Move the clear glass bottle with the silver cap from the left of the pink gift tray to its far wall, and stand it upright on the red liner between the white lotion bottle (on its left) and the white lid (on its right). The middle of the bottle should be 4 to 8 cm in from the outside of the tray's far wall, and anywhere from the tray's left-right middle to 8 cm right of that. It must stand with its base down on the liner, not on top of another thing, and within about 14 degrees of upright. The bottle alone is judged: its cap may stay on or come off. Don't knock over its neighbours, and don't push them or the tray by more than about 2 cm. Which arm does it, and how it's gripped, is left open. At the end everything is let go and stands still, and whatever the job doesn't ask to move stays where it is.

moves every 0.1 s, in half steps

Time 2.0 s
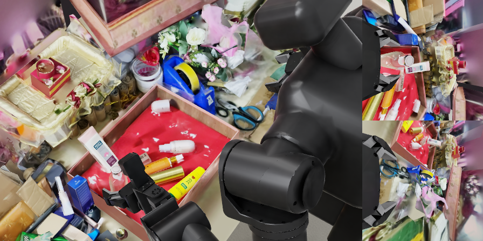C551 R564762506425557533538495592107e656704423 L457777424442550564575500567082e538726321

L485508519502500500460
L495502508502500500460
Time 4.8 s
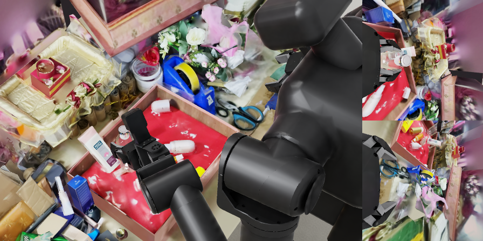C551 R564762506425557533538495592107e656704423 L462763450450551570581500558051e526729335

L520486611502514502490e441504569
L520484609500516502490
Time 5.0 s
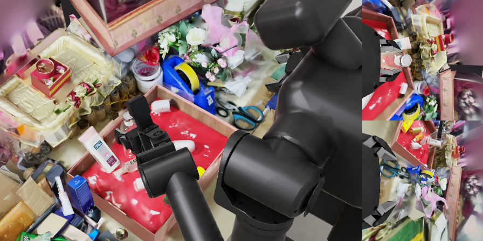C551 R564762506425557533538495592107e656704423 L464762460453551573584500554051e520730342

L520500605500516502490
L522516605502516500490
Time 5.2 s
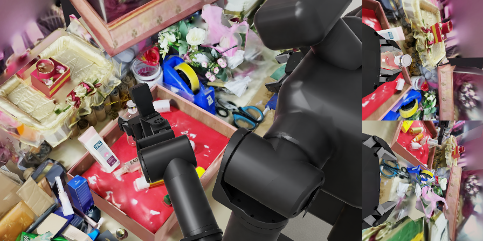C551 R564762506425557533538495592107e656704423 L466763470458551575587500549051e518730349

L513548571500510500490
L507566544500506502490e470492528
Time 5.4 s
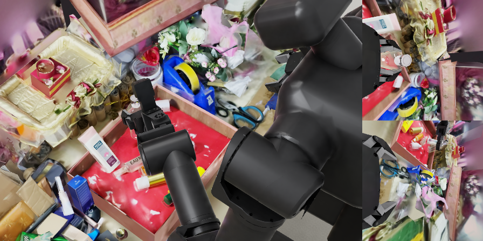C551 R564762506425557533538495592107e656704423 L468768477460550577588499547051e516729354

L503568516e469492510
L498554502
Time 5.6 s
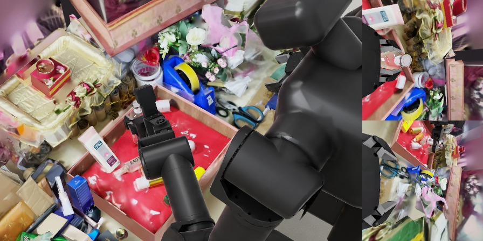C551 R564762506425557533538495592107e656704423 L468775478460550577589500546051e513728355

L496530500
L500520500
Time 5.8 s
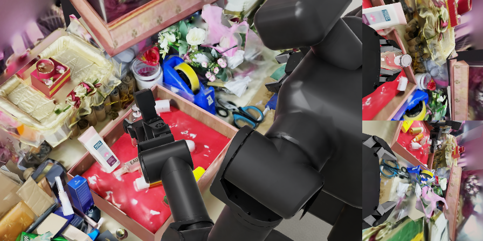C551 R564762506425557533538495592107e656704423 L467778478460550577589500546051e513728356

L502506504e486496499
Le484496497
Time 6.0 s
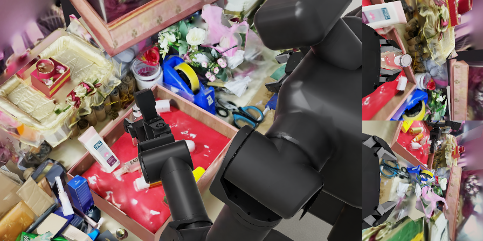C551 R564762506425557533538495592107e656704423 L468778478460550577589500546051e512728356

hold
hold
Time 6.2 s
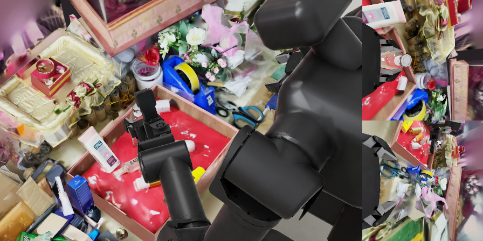C551 R564762506425557533538495592107e656704423 L468778479460550577589500546051e511728356

hold
hold
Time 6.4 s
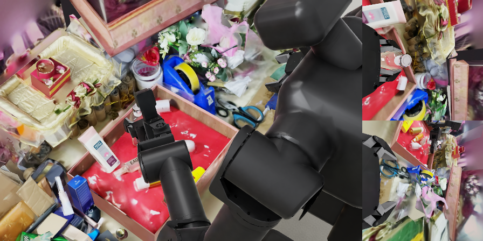C551 R564762506425557533538495592107e656704423 L468778479460550577589500546051e511728356

L500502498500500500531
L500502498500500500531
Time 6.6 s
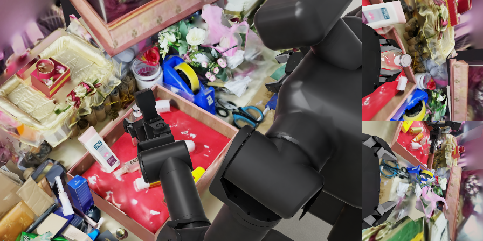C551 R564762506425557533538495592107e656704423 L468778478460550577589500546063e511728356

L500502498500500498528
L500502498500500498510
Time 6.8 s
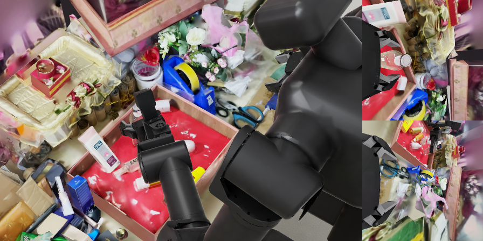C551 R564762506425557533538495592107e656704423 L468778478460550577589500546081e511728355

hold
hold
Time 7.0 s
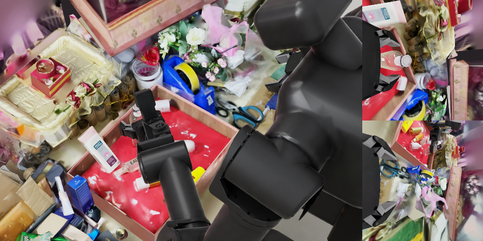C551 R564762506425557533538495592107e656704423 L468778478460550577589500546082e511728355

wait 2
L512484479
L523468460
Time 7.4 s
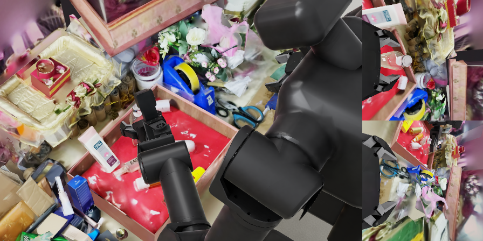C551 R564762506425557533538495592107e656704423 L469775476461550577589500546082e511728352

L530450442
L533438433
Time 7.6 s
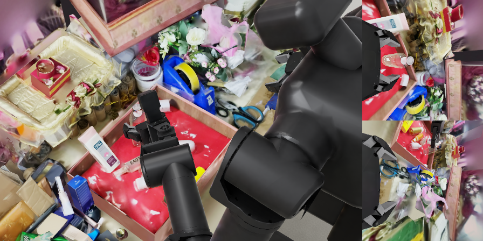C551 R564762506425557533538495592107e656704423 L472770470461550577589500546082e512728346

L532430439
L530428446e497490440
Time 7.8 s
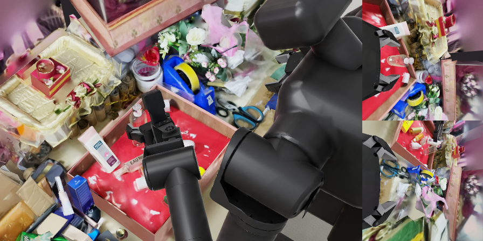C551 R564762506425557533538495592107e656704423 L475763464461550577589500546082e512727339

L518454469e495492464
L503484490
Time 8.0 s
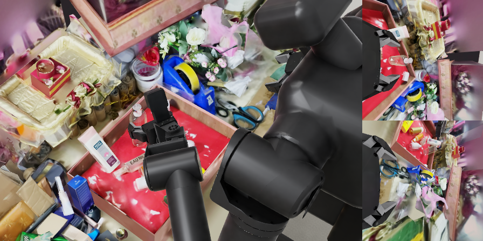C551 R564762506425557533538495592107e656704423 L476759462461550577589500546082e511727336

hold
hold
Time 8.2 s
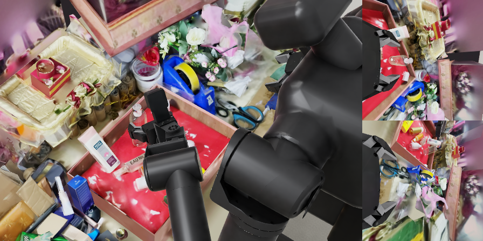C551 R564762506425557533538495592107e656704423 L476759462461550577589500546082e511727336

hold
hold
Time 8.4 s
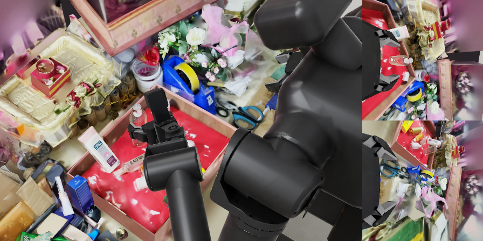C551 R564762506425557533538495592107e656704423 L476759462461550577589500546082e511727336

hold
hold
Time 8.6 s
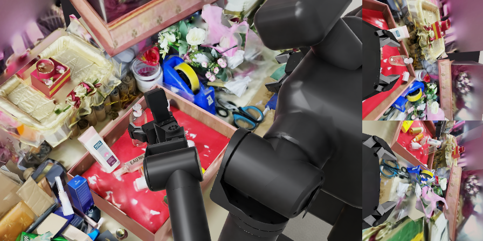C551 R564762506425557533538495592107e656704423 L476759462461550577589500546082e511727336

hold
hold
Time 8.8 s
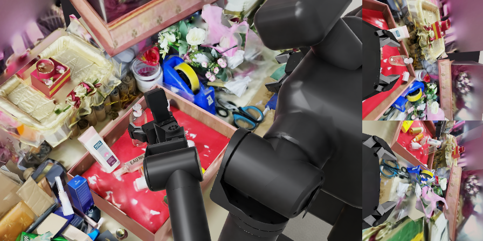C551 R564762506425557533538495592107e656704423 L476759462461550577589500546082e511727336

hold
hold
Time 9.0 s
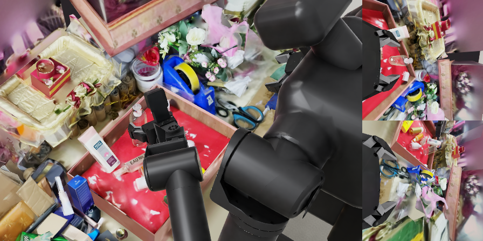C551 R564762506425557533538495592107e656704423 L476759462461550577589500546082e511727336

hold
hold
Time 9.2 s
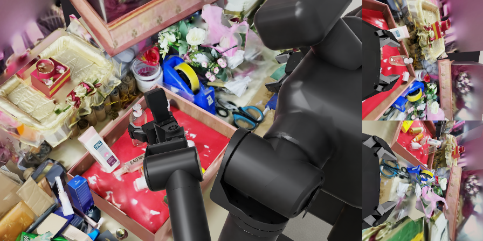C551 R564762506425557533538495592107e656704423 L476759462461550577589500546082e511727336

done
